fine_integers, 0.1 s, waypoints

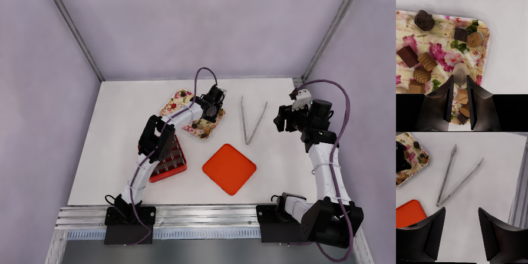R 331 -314 219, 83 23 -51, 26 -97 0, 61. L 458 -38 39, 50 -24 -83, -47 -88 -3, 24. Camera -158 17 966, 50 1 -87, -1 -100 -2
33061,-31416,21918,-25992,-3409,-14768,6076,45797,-3788,3907,28126,-7123,8690,2378

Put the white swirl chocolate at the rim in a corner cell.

33017,-31382,21879,-26074,-3335,-14745,5965,44942,-3189,8913,28139,-6875,8796,1368
